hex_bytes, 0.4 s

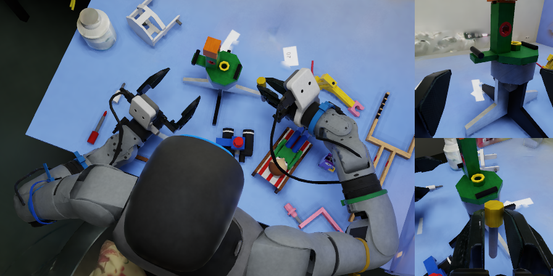R 110 850 292, -70 33 63, 69 10 72, 17. L -52 878 300, 68 -10 72, 73 -1 -69, 81. Camera 1008, 0 98 22, 100 0 0

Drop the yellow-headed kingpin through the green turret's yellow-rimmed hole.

97C74596589BADA778FFF80080080080080080000E
